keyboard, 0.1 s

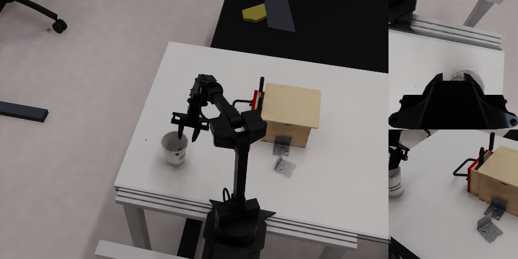R -27 977 743, -23 88 -41, -97 -21 10, 29. Camera 1118, -1 79 62, 100 1 0

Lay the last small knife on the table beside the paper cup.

> a1 f4
